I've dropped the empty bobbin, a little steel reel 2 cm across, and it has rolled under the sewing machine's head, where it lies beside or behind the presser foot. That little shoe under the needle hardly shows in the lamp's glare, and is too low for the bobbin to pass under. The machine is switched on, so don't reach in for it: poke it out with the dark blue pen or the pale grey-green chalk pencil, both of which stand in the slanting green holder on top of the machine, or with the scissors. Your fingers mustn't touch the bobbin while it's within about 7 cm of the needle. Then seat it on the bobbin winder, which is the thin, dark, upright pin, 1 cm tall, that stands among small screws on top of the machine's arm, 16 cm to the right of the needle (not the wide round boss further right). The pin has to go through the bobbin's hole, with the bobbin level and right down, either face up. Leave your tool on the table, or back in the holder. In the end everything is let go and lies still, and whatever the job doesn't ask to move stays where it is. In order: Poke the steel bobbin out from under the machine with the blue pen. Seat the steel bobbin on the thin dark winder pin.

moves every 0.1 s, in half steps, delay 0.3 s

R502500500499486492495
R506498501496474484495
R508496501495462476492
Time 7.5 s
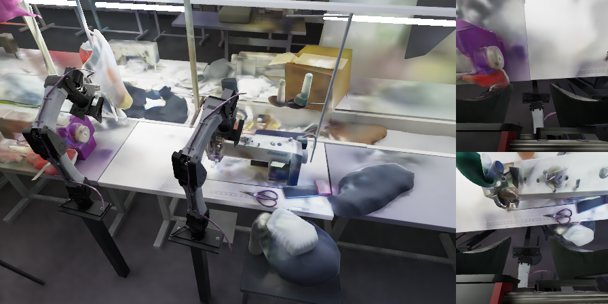C542 R498685465511588547596502473087 L341684506513587547597499476087

R509494505494456472495
R509490507494452470493
R511488509496452468495
R513482510496452468492
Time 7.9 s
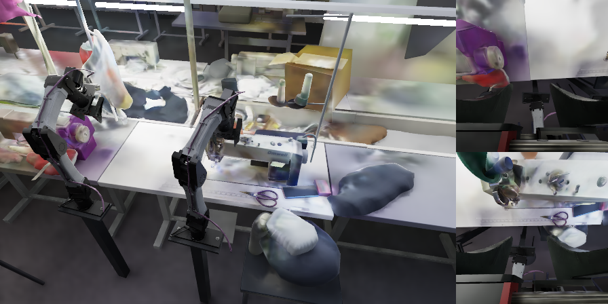C542 R499685465511588546599495487078 L341684506513587547597499476087

R514478512498452468495
R512474517500452468492
R512468517500452466495
R510464519502452466492
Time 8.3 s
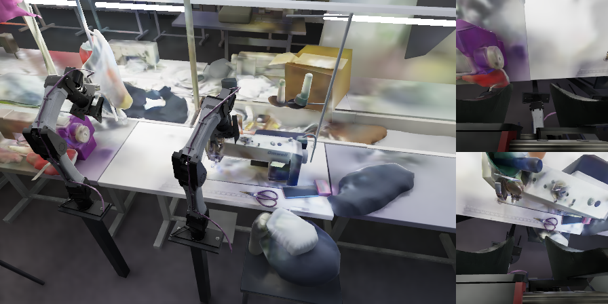C542 R500685466511588546598482511069 L341684506513587547597499476087

R511464521502452466495
R511464521502452466492
R511462523502452466495
R509460525502452466492
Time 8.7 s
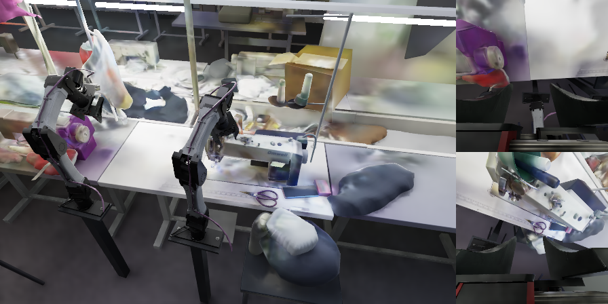C542 R501682468512587547589469534060 L341684506513587547597499476087

R508458527504452465495
R506458528504452467492
R504456530504452465494
R502456532504452465492
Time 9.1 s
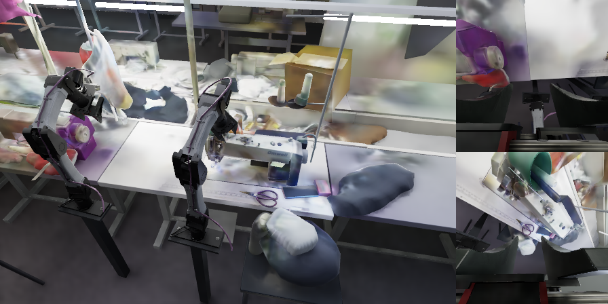C542 R502679471513586550573458553050 L341684506513587547597499476087

R500456532502454466495
R500456532504454465492
R498456531504454465494
R498456529504454465494
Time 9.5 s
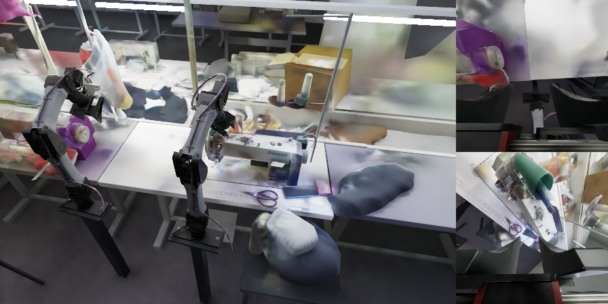C542 R502675475514584553552448568040 L341684506513587547597499476087

R496454533503454463500
R494458535501454464500
R492462535500454466500
R490472534496454468500
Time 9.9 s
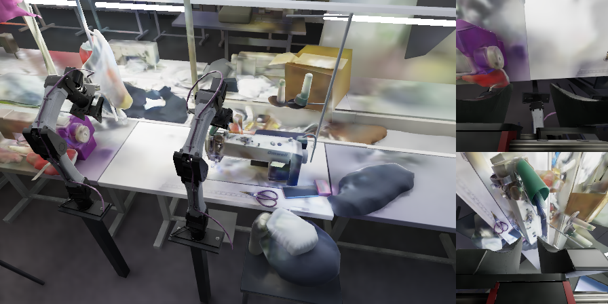C542 R502671479514582556527442577032 L341684506513587547597499476087

R490480530494456470500
R489484524495466476500
R490490517496472482500
R492492515496478486500
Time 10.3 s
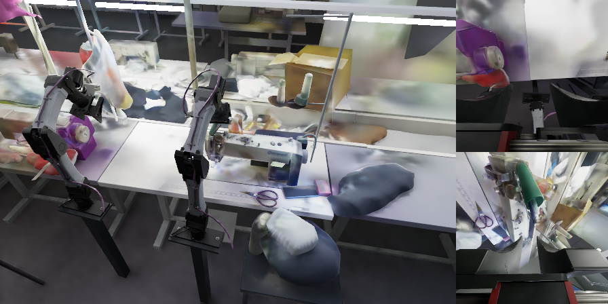C542 R501668484513581557501443582032 L341684506513587547597499476087

R492494513495480489500
R492496515495482489500
R492498515495482489500
R493494511497486492500
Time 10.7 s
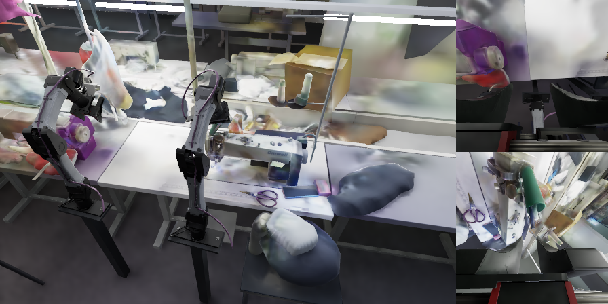C542 R500670487511584554487448584032 L341684506513587547597499476087

R495488507499490494500
R497484504503494496500
R497484504505496495500
R496484502504498498500
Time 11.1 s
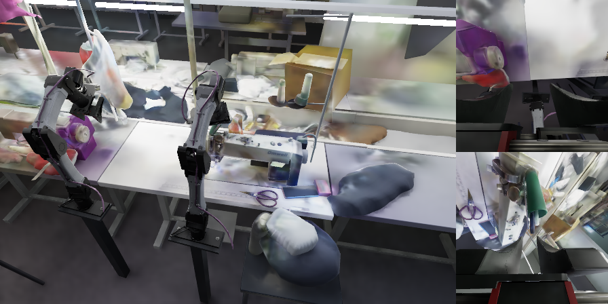C542 R500671488510586551480452585032 L341684506513587547597499476087

R496484502
R498486502
R498496500
hold
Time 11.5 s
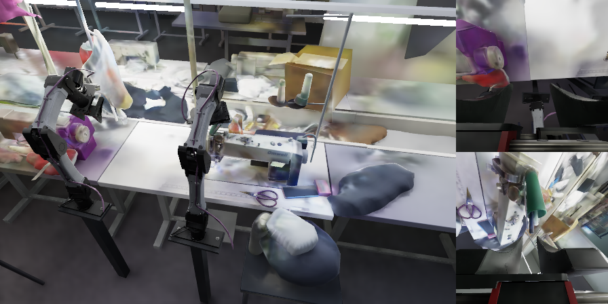C542 R499670489510585552479451585032 L341684506513587547597499476087

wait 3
R496508502
R492514503
R491518505500498500500
R490514501502500500494
R491504495504502499494
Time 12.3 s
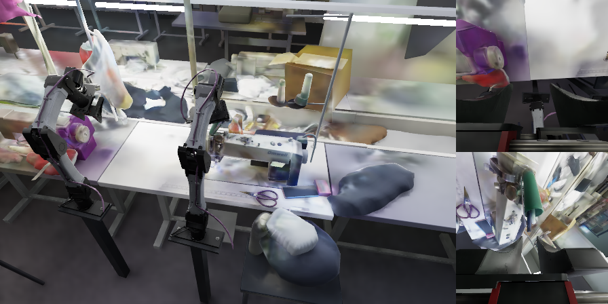C542 R498670489510585552477451584032 L341684506513587547597499476087

R491494489506502499500
R495490489506504499500
R496492488506504499500
R497492490506504499500
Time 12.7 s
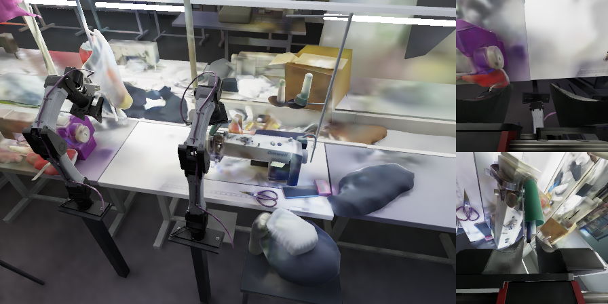C542 R497674492509586550476453585027 L341684506513587547597499476087

R498492488506504499500
R498488488506506501474
R500488488506506501474
R498486488506504501490
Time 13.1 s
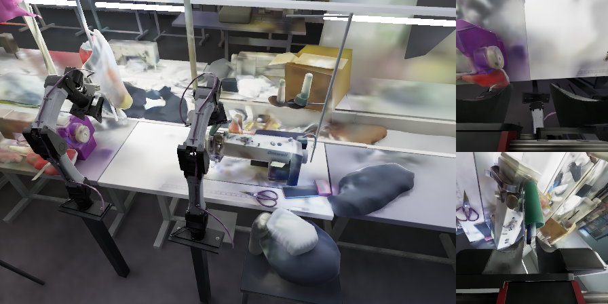C542 R496675492509586550475453585027 L341684506513587547597499476087

R498488488506504501495
R499488490504504499495
R499494494502502500495
hold
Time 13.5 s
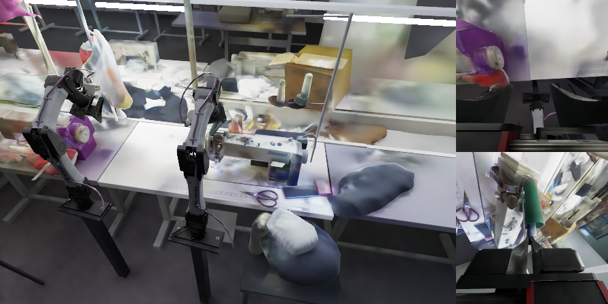C542 R496674491510585551476452584006 L341684506513587547597499476087

hold
hold
hold
R508482485504508501495
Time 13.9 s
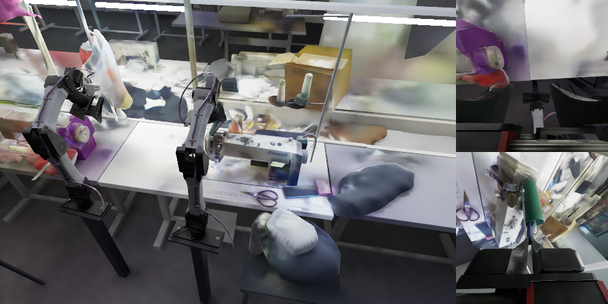C542 R496674490510585552477451584006 L341684506513587547597499476087

R514462468508516501495
R522442453512522500495
R527424442518526500495
R537412431524528497495
R549408423528528494495
R549412423530530496495
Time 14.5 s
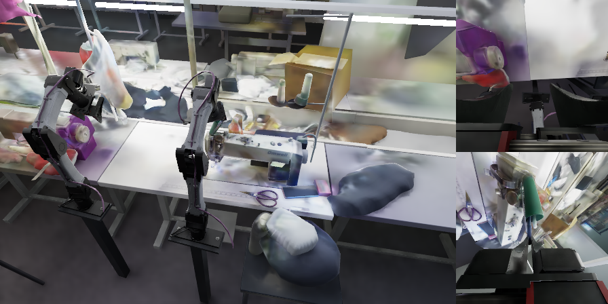C542 R497668486513582555483447583006 L341684506513587547597499476087

R543418428530530500495
R523448445526532515495
R509474463522532527495
R499492474521534536495
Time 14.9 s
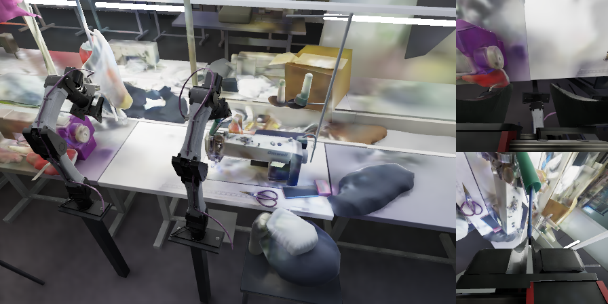C542 R504654474523573564494435576006 L341684506513587547597499476087

R495496480521534540495
R493494477521536540495
R493494477523538541495
R491494477523538541495
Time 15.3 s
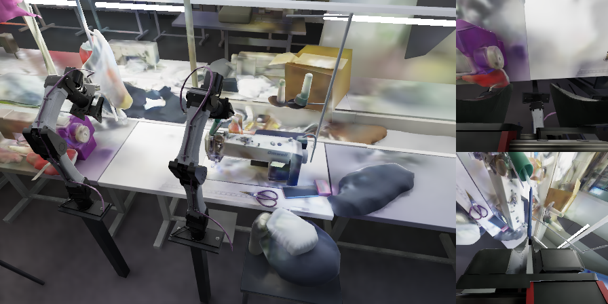C542 R504651469525569567515428568006 L341684506513587547597499476087

R489496475523540541495
R484500484521540542495
R479508491520540544495
R469520506518540544495
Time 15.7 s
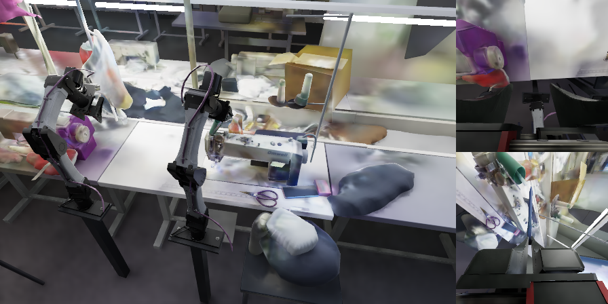C542 R502651465525567570540427556006 L341684506513587547597499476087

R459528513516540544495
R448536519514542543495
R442540522514546543495
R463528513510538531495
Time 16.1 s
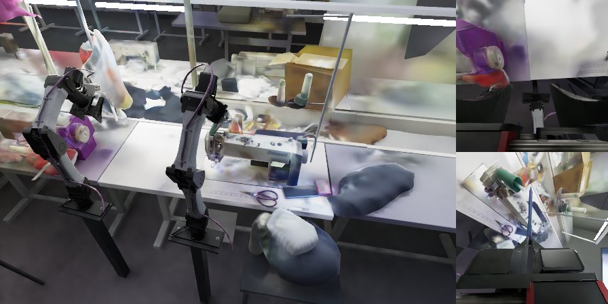C542 R496653465523565572563434540006 L341684506513587547597499476087

R465526511512540529495
R455526514516540528495
R459522511513534525495
R459520509513538526495
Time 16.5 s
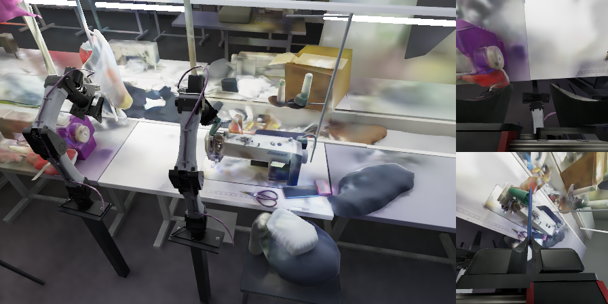C542 R486658468522566572579444527006 L341684506513587547597499476087

R451518512518540530495
R445516511522544533495
R450512506525546537495
R459506507525550537495
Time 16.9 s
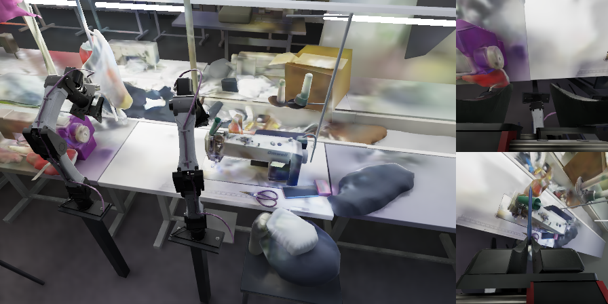C542 R476662470522564573588454513006 L341684506513587547597499476087

R461506511523550537495
R456518522519552536495
R448536533512552533495
R460538535507544521495
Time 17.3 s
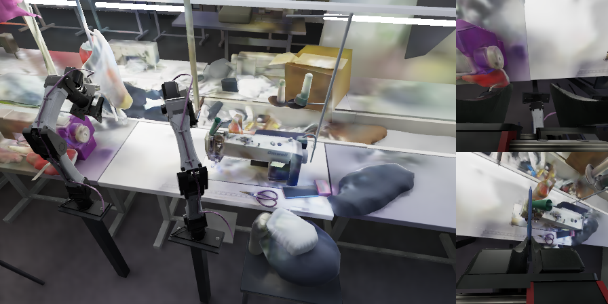C542 R465664470524561576596471492006 L341684506513587547597499476087

R463548539504542516495
R462550537504540512495
R455558540502540512495
R468548534501532506495
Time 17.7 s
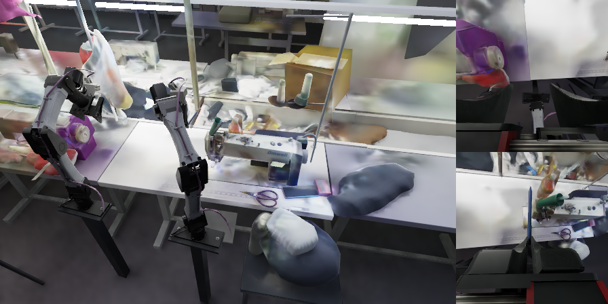C542 R457668474529561574595487473006 L341684506513587547597499476087

R468550534503532506495
R468552534504532503495
R461566539502536504495
R468560534500530500495
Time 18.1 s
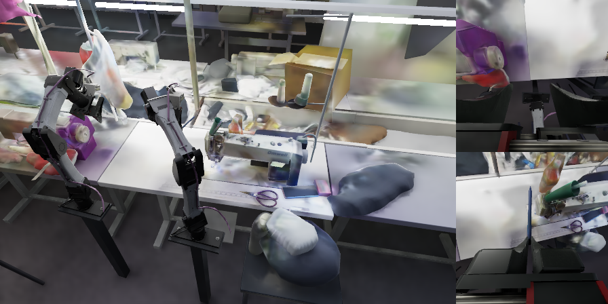C542 R449676478536563569591493459006 L341684506513587547597499476087

R472562536502530502495
R474562536504532503495
R473572538504536503495
R478566533502528500495
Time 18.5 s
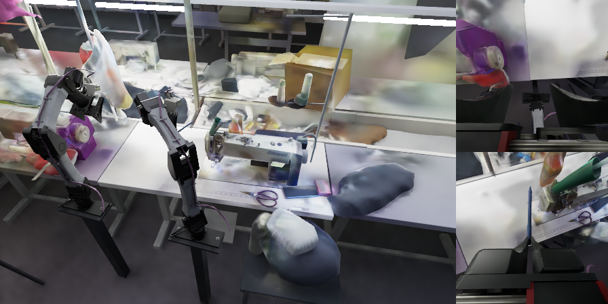C542 R443685482542565563585495448006 L341684506513587547597499476087

R482568533502528500495
R488570532502530500495
R488586534502534498495
R492574529499528496495
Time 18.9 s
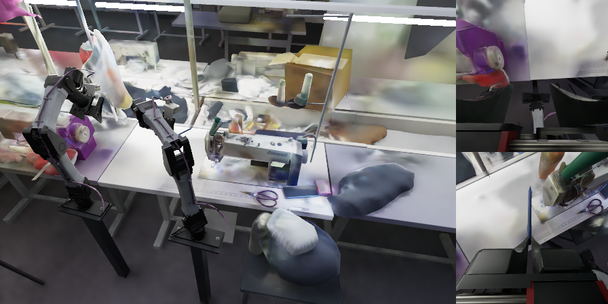C542 R438695486548567557577499436006 L341684506513587547597499476087

R497576527499528494495
R501580524499528494495
R501592526499530494495
R505578522497524492495
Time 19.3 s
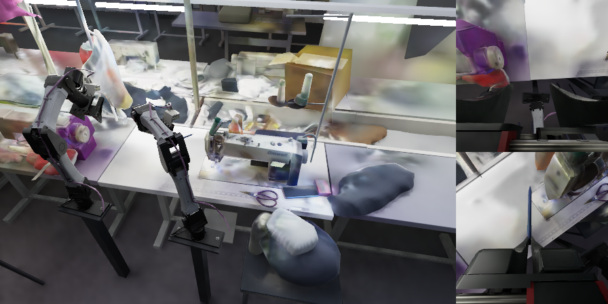C542 R435706490554568549567500426006 L341684506513587547597499476087

R512582519497524490495
R518586516495526491495
R522600515493530489495
R524586513493524491495
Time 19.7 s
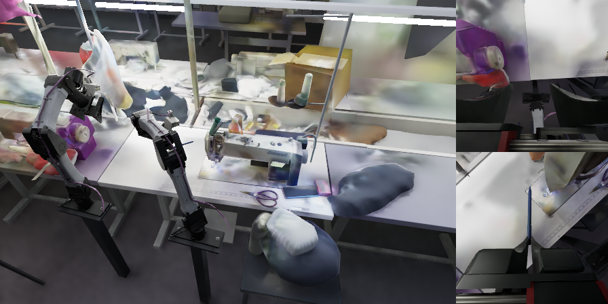C542 R433717492559569542558500419006 L341684506513587547597499476087

R530586510491524491495
R533586508491526491495
R537600509489528489495
R533588506489524491495
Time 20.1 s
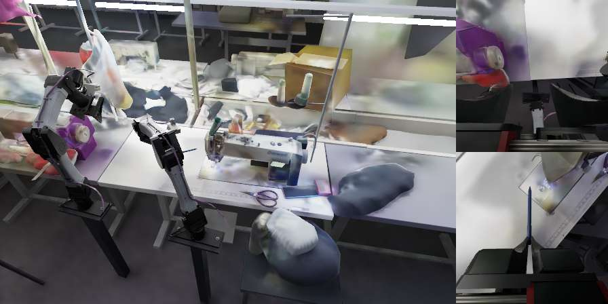C542 R435729493565568533548496413006 L341684506513587547597499476087

R537578509487522490495
R538568513487520490495
R539566519487518490495
R533556522491516493495
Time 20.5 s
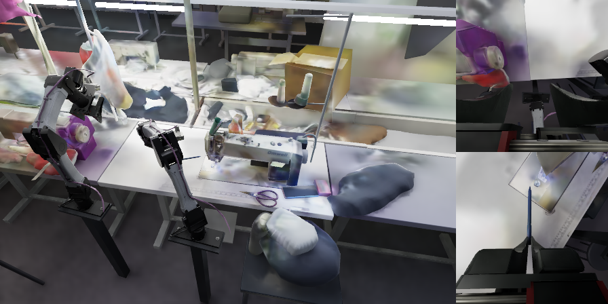C542 R439740494570568522537491408006 L341684506513587547597499476087

R525538519493510495495
R525528519495510495495
R525526519495508495495
R527528519495508495495
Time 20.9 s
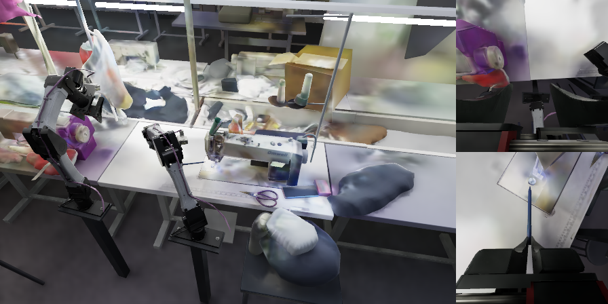C542 R443748496574566512530484406006 L341684506513587547597499476087

R526528517493508495495
R524526515493508495495
R520522514495506495495
R520524514495506495495
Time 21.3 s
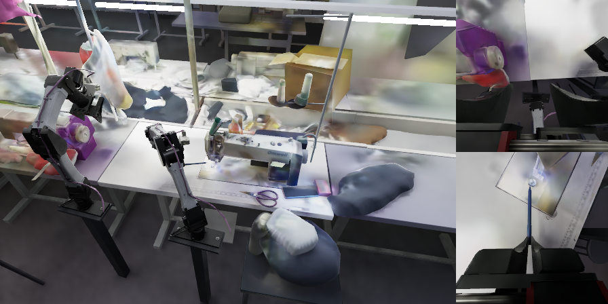C542 R445750498575566509526483405006 L341684506513587547597499476087

R522524513495506495495
R522524511495506495495
R519522508495504495495
R515518508496502497495
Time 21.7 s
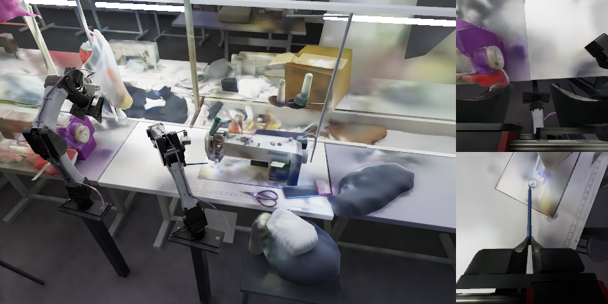C542 R446751499575566507524482405006 L341684506513587547597499476087

R513516506496502497495
R513516506496502497495
R513516508496502497495
R513514504496502497495
R508508503
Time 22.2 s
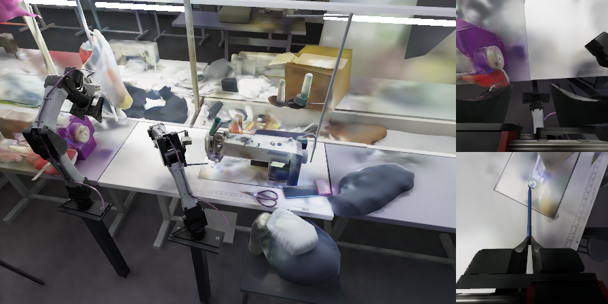C542 R447752500575566506523482404006 L341684506513587547597499476087

R504502501
hold
hold
hold
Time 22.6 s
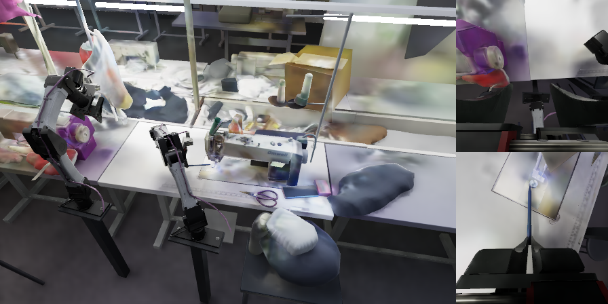C542 R448754500576565503521480404006 L341684506513587547597499476087

R499500494
R496500486500500502495
R495502476498502502495
R494502467
R498496468501502506495
R504490467503504508495
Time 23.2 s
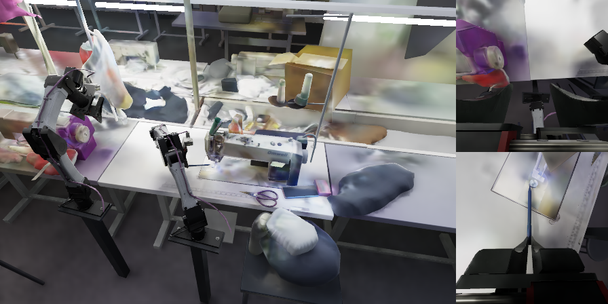C542 R449755499577564502521478405006 L341684506513587547597499476087

R507486475503506510495
R514488480499508508495
R518490484497508506495
R524490485493506505495
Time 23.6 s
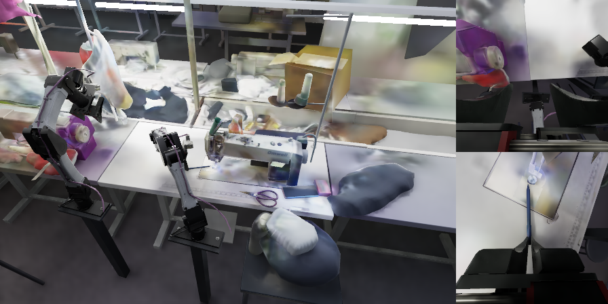C542 R449757496576565504522479405006 L341684506513587547597499476087

R526490487491502505495
R529488488489500505495
R529486492486496504495
R525484493486492504495
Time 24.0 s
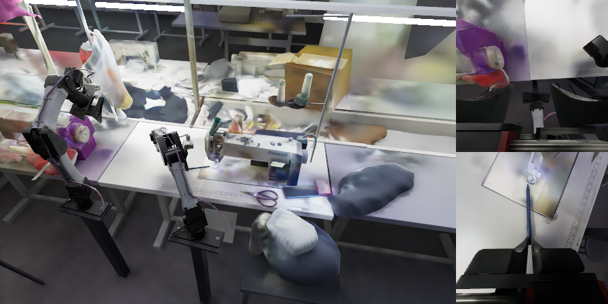C542 R449757496575566503523478405006 L341684506513587547597499476087

R512484496486486504495
R504484499486482504495
R505482505491482505495
R507482511493482505495
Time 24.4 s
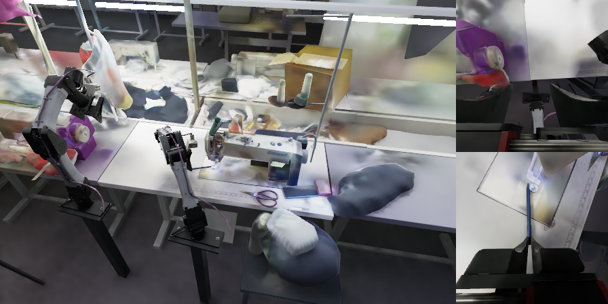C542 R454757496575566500525470408006 L341684506513587547597499476087

R509480511495484505495
R509478509494486503495
R505478505499490504495
R501480504502494504495
